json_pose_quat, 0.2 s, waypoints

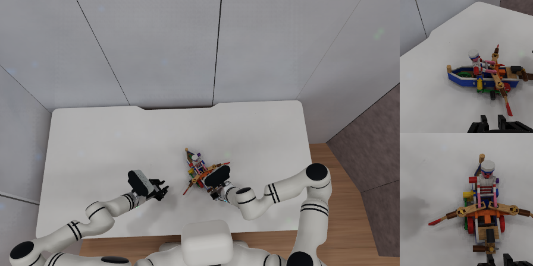R 276 -54 125, 28 19 -94, 56 -83 0, 18. L 292 157 143, 41 -51 -76, -80 -60 -2, 21. Camera 68 22 1350, 34 -1 -94, -3 -100 0
{"right": {"position": [0.276, -0.054, 0.125], "rotation": [0.051, -0.942, -0.286, -0.166], "gripper": 0.018}, "left": {"position": [0.292, 0.157, 0.143], "rotation": [0.146, 0.838, -0.420, 0.315], "gripper": 0.021}}

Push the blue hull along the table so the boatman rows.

{"right": {"position": [0.277, -0.055, 0.126], "rotation": [0.050, -0.942, -0.285, -0.167], "gripper": 0.019}, "left": {"position": [0.304, 0.215, 0.165], "rotation": [0.105, 0.855, -0.426, 0.277]}}
